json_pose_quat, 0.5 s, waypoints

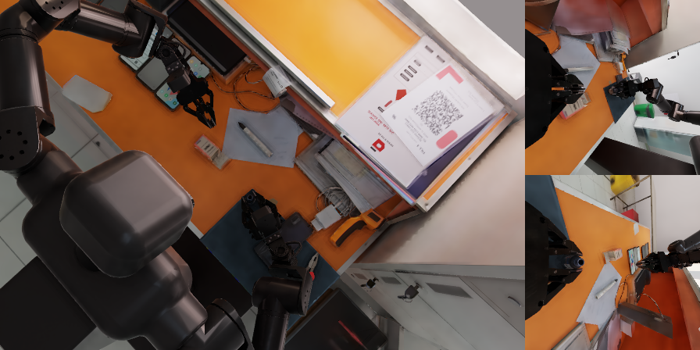R 267 -48 36, 22 83 -51, 96 -26 0, 25. L 328 168 111, -15 -84 -53, -94 29 -18, 7. Camera 173 -193 1317, 13 13 -98, 72 -69 0
{"right": {"position": [0.267, -0.048, 0.036], "rotation": [0.303, -0.691, -0.526, -0.393], "gripper": 0.025}, "left": {"position": [0.328, 0.168, 0.111], "rotation": [0.337, 0.484, -0.728, 0.350], "gripper": 0.007}}

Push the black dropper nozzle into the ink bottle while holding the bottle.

{"right": {"position": [0.306, -0.002, 0.092], "rotation": [0.305, -0.688, -0.527, -0.396], "gripper": 0.000}, "left": {"position": [0.330, 0.097, 0.160], "rotation": [0.465, 0.477, -0.567, 0.484], "gripper": 0.000}}
